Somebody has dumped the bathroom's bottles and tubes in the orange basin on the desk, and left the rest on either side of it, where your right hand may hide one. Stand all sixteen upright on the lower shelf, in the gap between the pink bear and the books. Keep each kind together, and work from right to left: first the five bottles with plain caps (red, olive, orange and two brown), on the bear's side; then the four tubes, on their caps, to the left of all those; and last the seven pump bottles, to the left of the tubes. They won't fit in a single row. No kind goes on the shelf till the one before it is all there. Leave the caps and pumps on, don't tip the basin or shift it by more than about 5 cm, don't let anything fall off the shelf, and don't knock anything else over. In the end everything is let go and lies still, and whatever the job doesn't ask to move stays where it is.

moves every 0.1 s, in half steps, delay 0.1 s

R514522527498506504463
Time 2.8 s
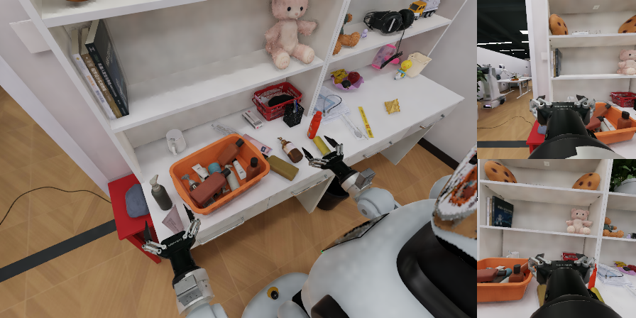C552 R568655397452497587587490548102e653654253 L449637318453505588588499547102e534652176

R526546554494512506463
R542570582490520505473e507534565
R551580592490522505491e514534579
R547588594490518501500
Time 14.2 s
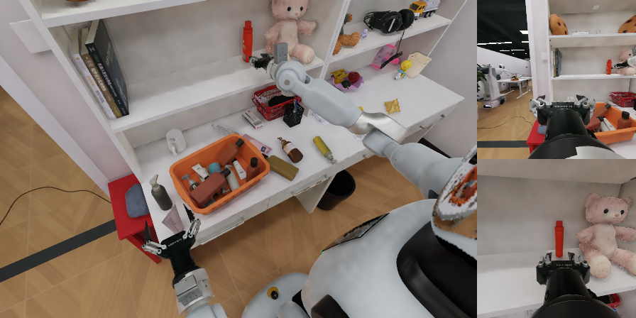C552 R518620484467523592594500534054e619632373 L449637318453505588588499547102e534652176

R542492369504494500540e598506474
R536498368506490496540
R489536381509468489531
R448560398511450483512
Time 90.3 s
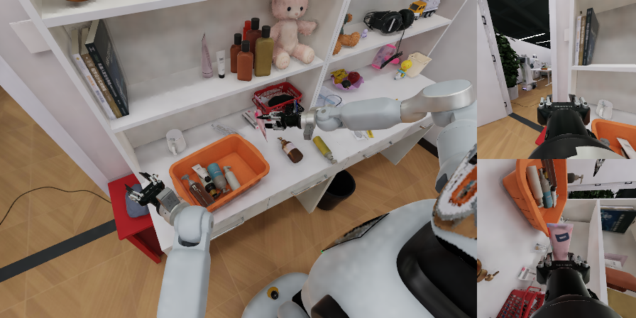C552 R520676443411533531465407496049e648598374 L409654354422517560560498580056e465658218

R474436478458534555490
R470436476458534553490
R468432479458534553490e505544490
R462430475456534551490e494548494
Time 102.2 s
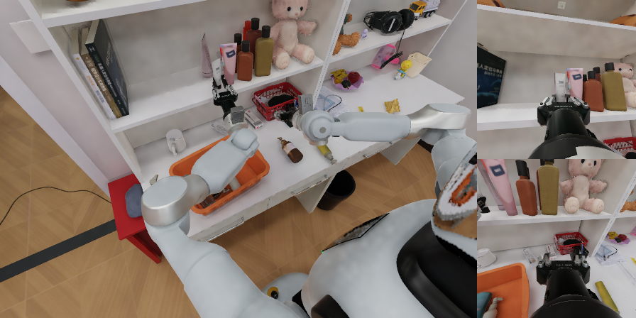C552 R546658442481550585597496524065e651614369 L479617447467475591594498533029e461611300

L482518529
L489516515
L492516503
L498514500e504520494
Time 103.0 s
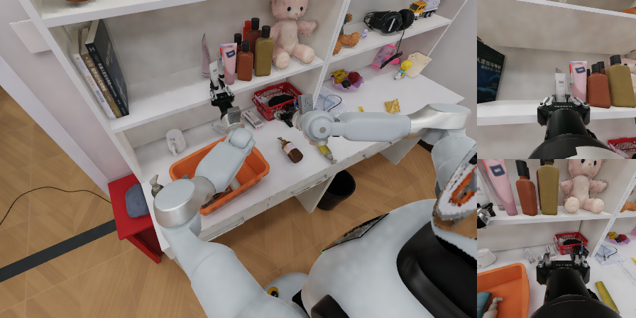C552 R546658442481550585597496524065e651614369 L476621452466475591594497534029e465617301

L500504500
L500504500
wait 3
L500502500498500500517
L500502500498500500517
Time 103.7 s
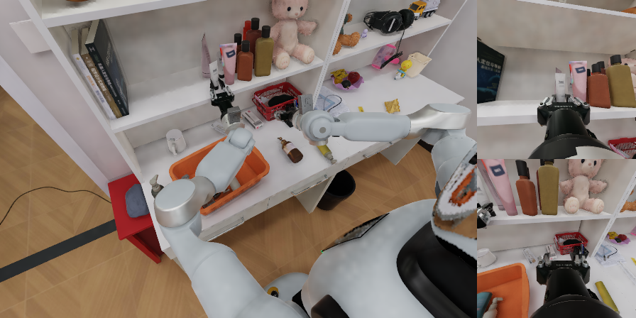C552 R546658442481550585597496524065e651614369 L476622452466475591594497534030e466618301

L500502500500500500515
L502496500502500500505
L500496500
L502496500
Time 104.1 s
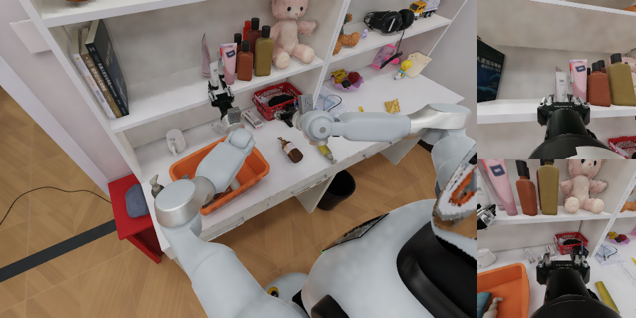C552 R546658442481550585597496524065e651614369 L476623452466476591594497534045e466618301

L502496500
L510494475
L520490449
L534490424
L545488413
L530508394501508490535e444528423
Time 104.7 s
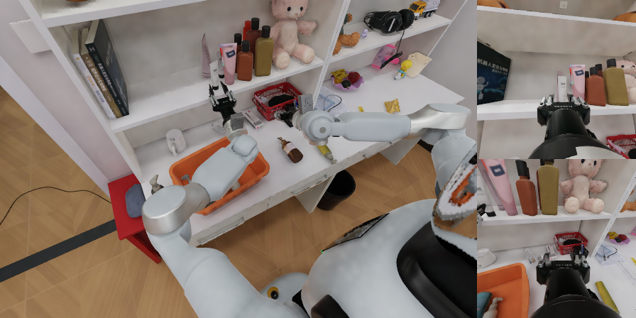C552 R546658442481550585597496524065e651614369 L478621443465475590593498536045e460617297

L514528379501514482535e436544399
L478556376500510476525
L471558383500510476508
L460564391498508480500
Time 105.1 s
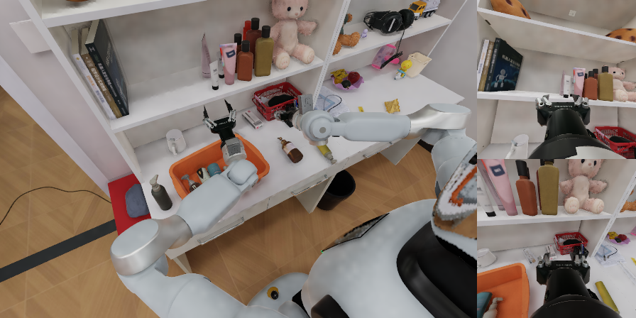C552 R546658442481550585597496524065e651614369 L477628417468478592594486530079e447623276

L450570394495504484500e468538375
L448574400493502487500e480540376
L440574399493498489500
L438568401492498493500
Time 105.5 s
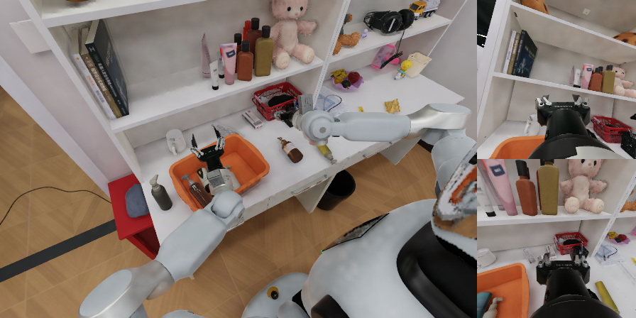C552 R546658442481550585597496524065e651614369 L465642396468485593593478529080e440628252

L439572403490498497500e493504391
L437578405488496499500e501506392
L435576405488496501500
L433572406485496507500
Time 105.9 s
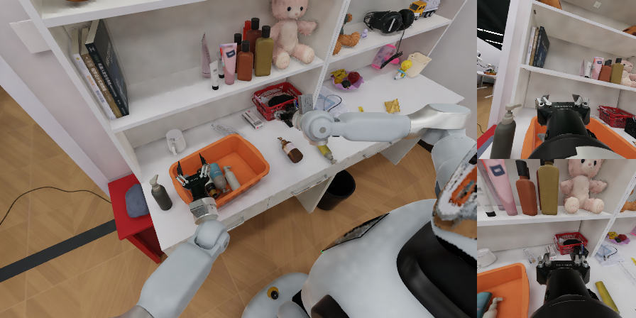C552 R546658442481550585597496524065e651614369 L452657377466492594592479532080e438628231

L431578408483496509500
L433584412481500511500e508482422
L427588414479500514500e512486427
L424596420479498516500
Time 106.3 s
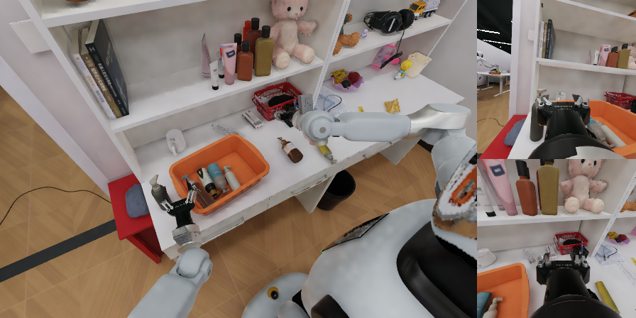C552 R546658442481550585597496524065e651614369 L440673359466501594593489534080e438623217

L429602428479500516500
L450612452487496507500
L464618469496490500500e532572507
L491576489500494496500e528560502
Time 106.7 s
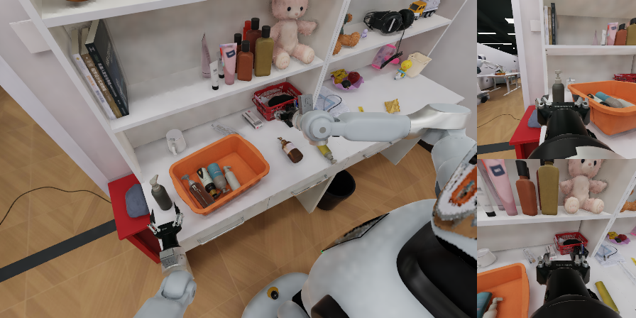C552 R546658442481550585597496524065e651614369 L429693348464508593593499536080e440623212

L487528489
L486494499
L496498500
hold
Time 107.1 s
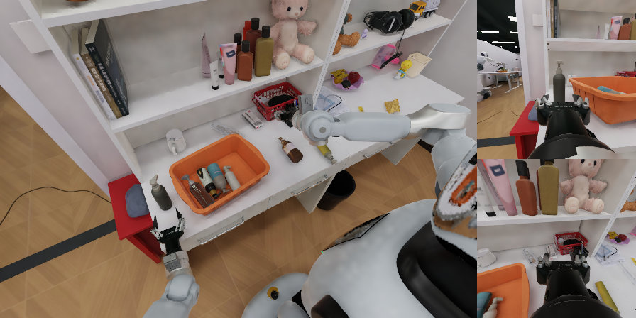C552 R546658442481550585597496524065e651614369 L428700347462508592592498538080e443630212

hold
L486502521
L477504542500498502500
L476500550
L480504545e515532513
L481504539e517534507
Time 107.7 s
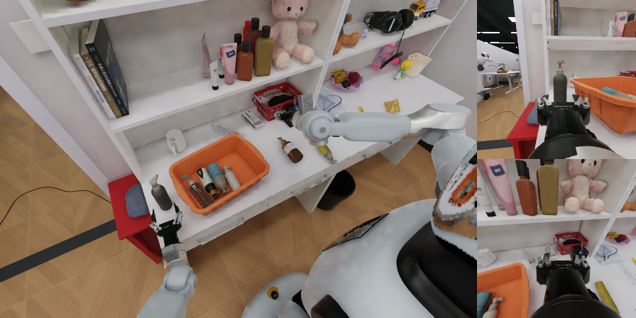C552 R546658442481550585597496524065e651614369 L424700354461508592592498539080e444633216

L483504533
L486506529
L488504527
L490502525e513522507
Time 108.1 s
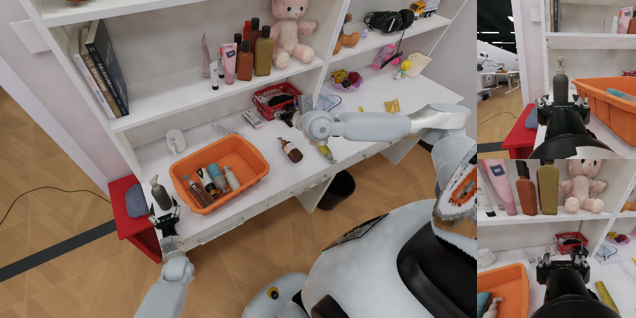C552 R546658442481550585597496524065e651614369 L421701361461508592592499539080e446638218

L490502523e516524503
L495504512500500500460
L498504502498500500460
L502504500498500500460
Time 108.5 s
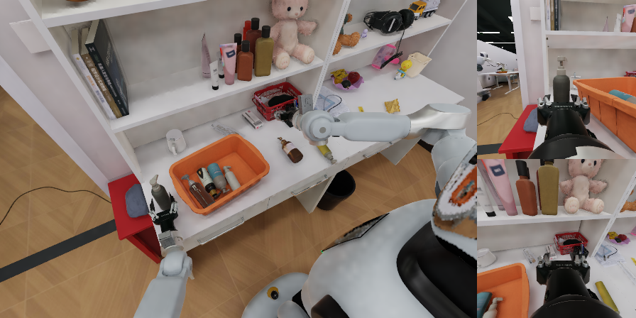C552 R546658442481550585597496524065e651614369 L419701364461508592592498539061e448641220

L502502500500500500460
L502502500500500500460
L502502500500500500460
L502484500
